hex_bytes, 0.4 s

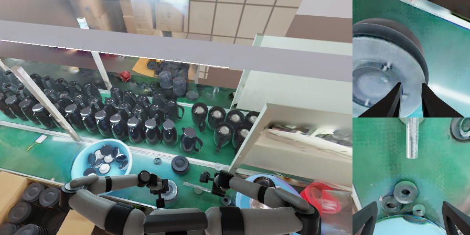R 224 1019 286, 1 100 0, 28 0 96, 69. L -104 1055 282, 0 100 0, -99 0 -14, 21. Camera 1173, -1 79 62, 100 1 0

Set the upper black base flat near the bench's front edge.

80080080080080080039281881191F801809802FFF
